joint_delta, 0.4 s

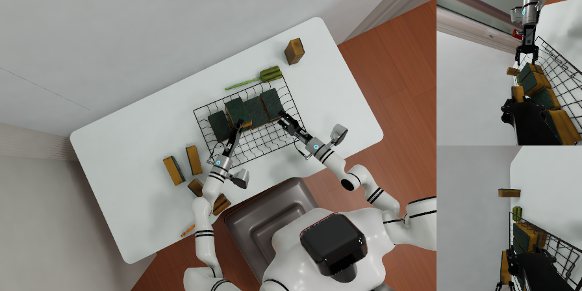R joints -26 116 -123 -92 28 -4 76, 385 -161 100, 91 26 -33, -35 3 -94, 61. L joints -16 -112 115 66 52 29 5, 436 -8 148, 58 -78 -24, -33 5 -94, 24. Camera 329 139 1225, 7 -4 -100, -49 -87 0

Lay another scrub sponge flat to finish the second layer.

R472498576287459748475501 L500500500500500500500493
